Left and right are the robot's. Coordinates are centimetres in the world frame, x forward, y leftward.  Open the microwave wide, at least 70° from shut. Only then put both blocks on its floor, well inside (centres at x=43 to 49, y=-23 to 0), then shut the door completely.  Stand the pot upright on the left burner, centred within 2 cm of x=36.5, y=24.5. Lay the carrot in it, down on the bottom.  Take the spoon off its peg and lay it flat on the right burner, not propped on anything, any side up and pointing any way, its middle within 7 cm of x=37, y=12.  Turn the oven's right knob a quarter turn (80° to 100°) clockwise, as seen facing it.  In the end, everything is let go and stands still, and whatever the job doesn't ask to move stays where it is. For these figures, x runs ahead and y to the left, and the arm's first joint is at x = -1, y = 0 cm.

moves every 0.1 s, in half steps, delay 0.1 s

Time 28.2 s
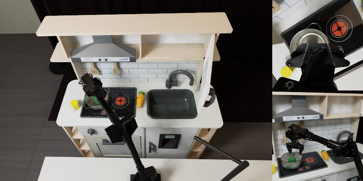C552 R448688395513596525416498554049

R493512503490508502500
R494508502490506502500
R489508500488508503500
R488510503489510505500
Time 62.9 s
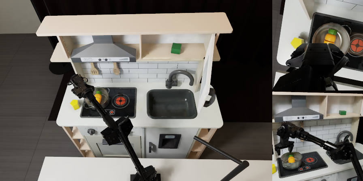C552 R430682390494595531402500481049

R453504481497482499500
R464512487499482498500
R466514491500482500500
R468514492500482500500
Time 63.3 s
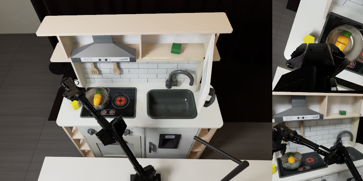C552 R421684387491595530405501469049

R467512490500482500500
R479504492501490502500
R488508497501492502500
R491508500501490502500
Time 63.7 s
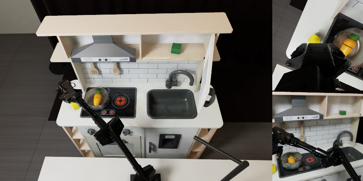C552 R417686386489595529408502461049

R491512500500490500500
R493510499501492502500
R493514499500492500500
R492512497500492500500
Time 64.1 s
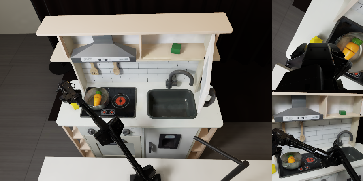C552 R416689387487595530410502456049

R495504498
R497502497
R497496497
R496494495
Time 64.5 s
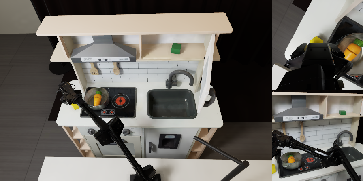C552 R415691387487595529411502454049

R497494497
R497494497
R497494497
R498496496
R497494497
R497494497
R497496497
R497494497
R497494497
R497494497
R498494496
R498496496
R497494497
R497494497
R497494497
R498494496
R497494497
R497494497
R497496497
R497494497
R497494497
R496510500
R493524503
R493534505
R494536507
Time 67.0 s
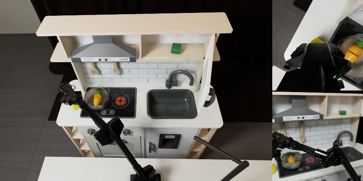C552 R414693388486594530411502454049

R496532506
R496526506
R497516503
R496514502
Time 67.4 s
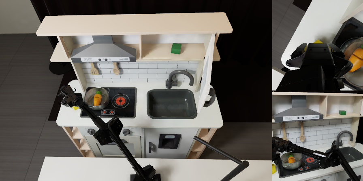C552 R413699389486594530412502453049

R496514502
R496518502
R496518502
R496516502
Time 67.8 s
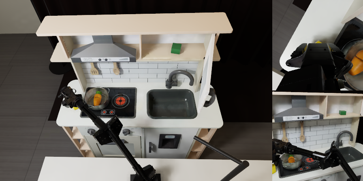C552 R413701389486594530412502453049

R496510502
R498506501
hold
hold
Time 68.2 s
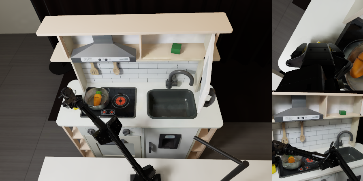C552 R412703390486594530412502453049

hold
R500500500498500501479
R500500500498500501479
R500498500500500500488
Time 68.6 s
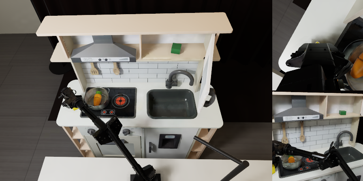C552 R412703389486595529412501452040

R500500500500500500489
R500500500500500500489
hold
R502474499
R502446499
R503414492510504502490
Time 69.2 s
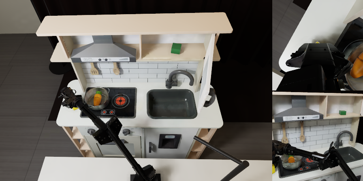C552 R412701389486595529412501452040

R503390488518506505490
R523392483523510503490
R541382484532514508490
R557404482529514507490
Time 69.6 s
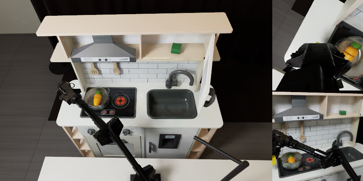C552 R416687389487592538410505457040

R564428487525512507490
R570440491525512507490
R546454495518508505490
R550456496515508504490
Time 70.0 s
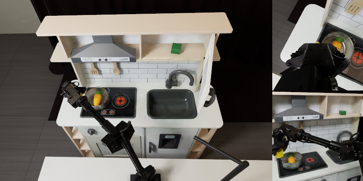C552 R425677386487585551407508463040

R563460494519510505490
R577454493522514506490
R554458494518510505490
R552458495518508505490
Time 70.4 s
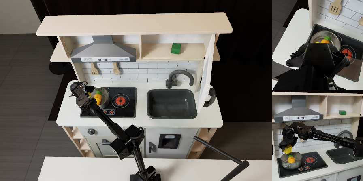C552 R436672385489579560405510469040

R562460493519510505490
R577454491522512506490
R559458494518510505490
R558460492519510505490
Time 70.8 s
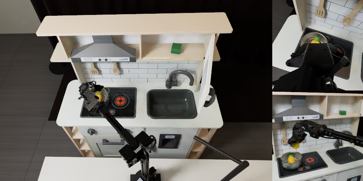C552 R447667384490573568404510475040

R566460491521510504490
R578456490524512505490
R554464494518510505490
R553464492517508504490
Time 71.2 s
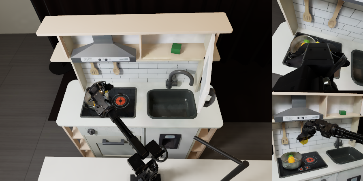C552 R458662384493565576402511482040

R563462490519510505490
R578458490523512503490
R553466492517508504490
R554464494517510504490
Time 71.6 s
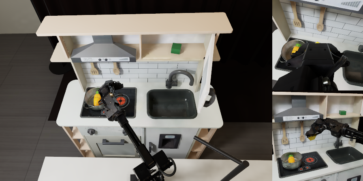C552 R468657383496557582401509488040

R562460497519510503490
R577454497523512503490
R556464498517510504490
R565460504519512503490
